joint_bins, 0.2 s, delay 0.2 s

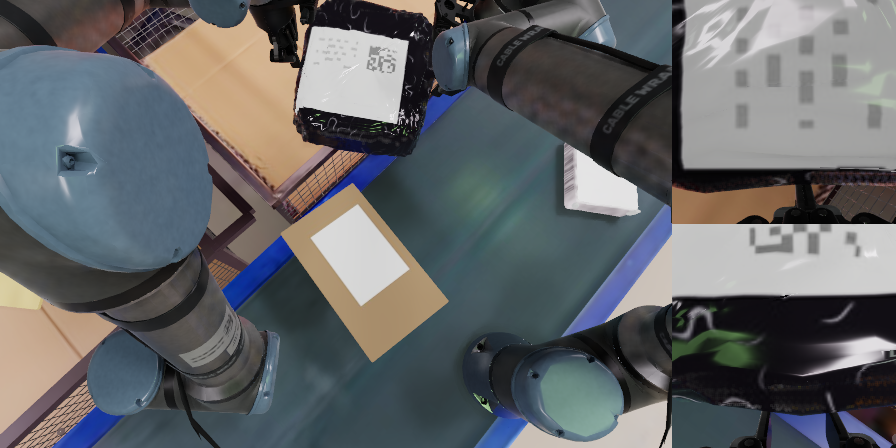R joints -71 -106 -107 -49 105 -63, 567 -176 519, 3 28 -96, 99 -12 0, 39. L joints -90 -111 -95 -65 79 96, 602 125 532, -2 -19 -98, -99 10 0, 0. Camera 75 -1 1147, 27 4 -96, 5 -100 -2

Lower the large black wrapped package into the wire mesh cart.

130 125 132 128 128 131 114 131 126 131 126 128 132 0
